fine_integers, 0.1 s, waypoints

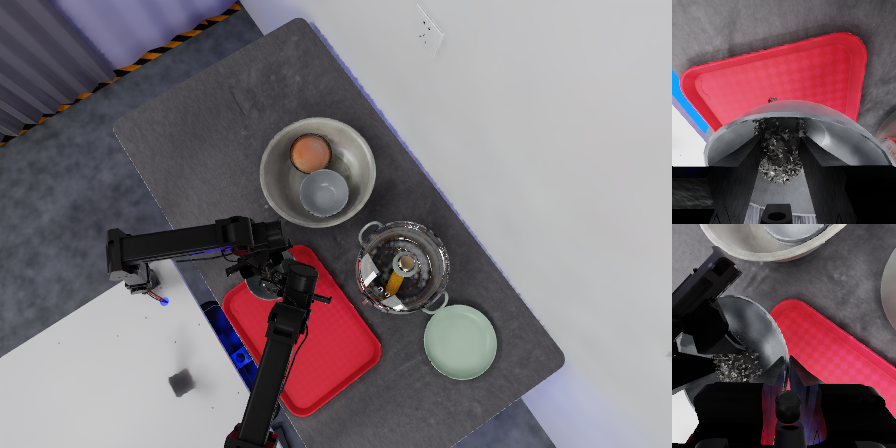R 362 42 179, 18 41 -89, 62 -75 -22, 4. L 314 107 151, -5 -31 -95, 98 -18 0, 34. Camera 394 -107 1300, 11 18 -98, 82 -57 -1
36207,4221,17942,-26208,-8742,-4424,438,31433,10691,15060,22401,18611,-3579,3373

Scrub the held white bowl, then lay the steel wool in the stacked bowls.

36522,4228,18107,-26168,-8706,-4634,0,33338,8167,16060,20700,16663,-3873,0
